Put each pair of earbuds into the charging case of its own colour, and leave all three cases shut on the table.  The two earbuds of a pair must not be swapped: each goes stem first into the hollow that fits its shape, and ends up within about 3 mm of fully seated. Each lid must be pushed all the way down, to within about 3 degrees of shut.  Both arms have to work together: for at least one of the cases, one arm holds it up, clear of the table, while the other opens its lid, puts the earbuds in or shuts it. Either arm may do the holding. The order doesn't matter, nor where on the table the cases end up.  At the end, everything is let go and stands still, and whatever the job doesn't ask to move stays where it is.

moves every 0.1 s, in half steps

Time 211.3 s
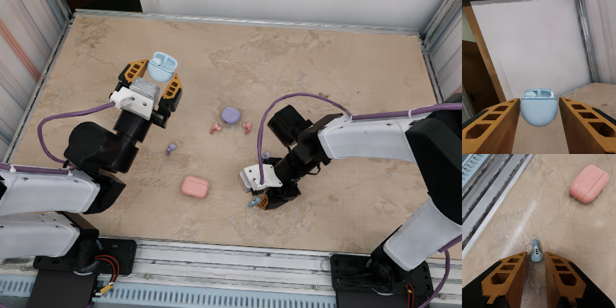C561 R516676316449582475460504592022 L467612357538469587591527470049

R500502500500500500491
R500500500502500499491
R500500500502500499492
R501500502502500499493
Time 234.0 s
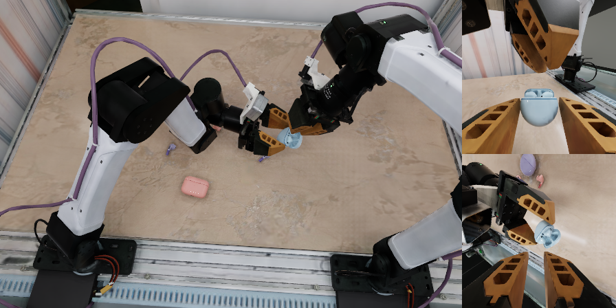C561 R535637339454589494588546510021 L533649344592495462462496408049

R545420514526522511509 L527456536498476490500
R546416529525526514509 L542432550495466487500
R549406552526530516515 L556398559492460480500
R548394567531532518510 L562372564491456473500
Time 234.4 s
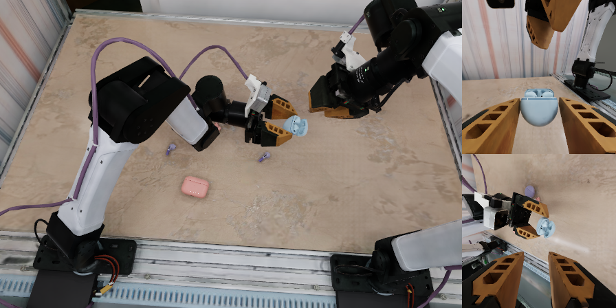C561 R544624345451586513587549504036 L537644350596491475474495404049

R550384571533532519515 L565350560489456468500
R531418546526520516510 L546372546493466473500
R531416546526520517506 L543364548492466469500
R535410551527522519511 L541360548491464467500
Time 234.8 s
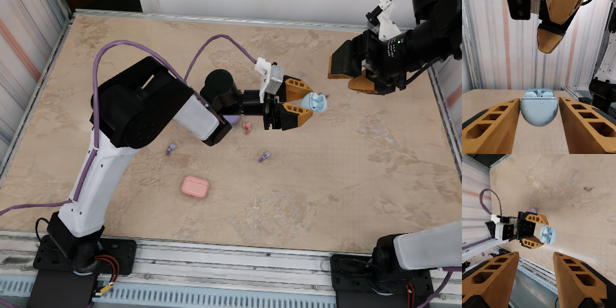C561 R551612352449581530585553499051 L544632357597479490488493401049

R549386569536528520510 L548344550489462461500
R550384572536528520506 L547346542488466460500
R547398569533526519500 L541352538488470460500
R533430562524518516500 L529374529490476465500
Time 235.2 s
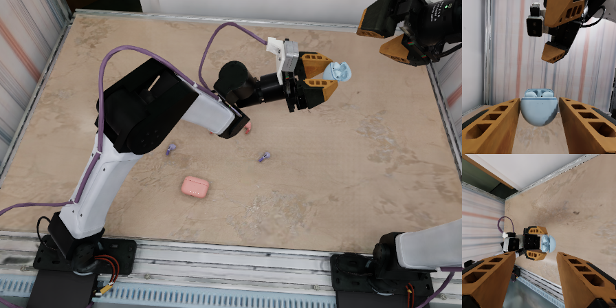C561 R560595360451571550580559495059 L552615362593462503499491400049

R525458557516514513500 L520400524491480473500
R508488546508506510500 L514434518491484482500
R500504539506500509500 L512452513491488488500
R496508532507498506500 L509464507493492492500
